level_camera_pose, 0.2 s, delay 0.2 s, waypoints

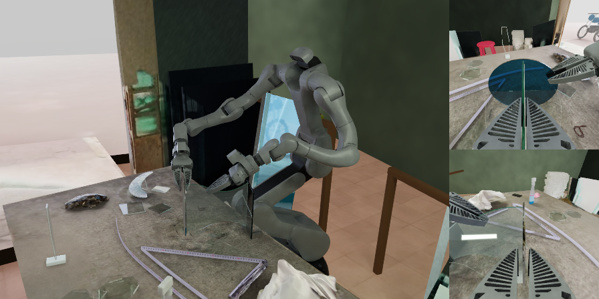R -189 781 1632, 11 52 -84, -99 -2 -14, 21. L -65 762 1560, -84 53 -11, -14 0 99, 6. Camera 959, 0 34 94, 100 0 0
R453695658511552416401498486021 L484690640416553489486500599006

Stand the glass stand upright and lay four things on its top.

R453695658511553416401498486000 L484690640416553489487500599000
